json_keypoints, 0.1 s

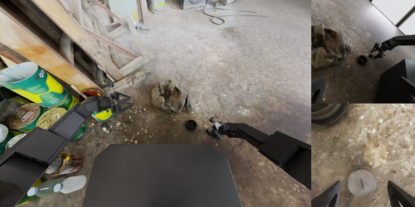R 427 -377 35, 24 23 -94, 70 -72 0, 64. L 499 159 323, 25 -93 -26, -75 -35 56, 99. Base. Camera 217 26 785, 50 0 -86, 0 -100 0
{"right": {"points": [397.8, -404.6, 148.2, 397.8, -346.5, 35.1, 456.2, -406.8, 35.3]}, "left": {"points": [469.0, 270.6, 354.3, 453.9, 137.5, 356.5, 543.6, 179.5, 290.4]}, "base": [0.0, 0.0, 0.000]}

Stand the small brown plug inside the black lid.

{"right": {"points": [397.8, -403.3, 147.4, 396.8, -344.8, 34.3, 456.4, -405.9, 34.4]}, "left": {"points": [469.0, 270.6, 354.3, 453.6, 137.3, 356.7, 543.9, 179.6, 290.2]}}
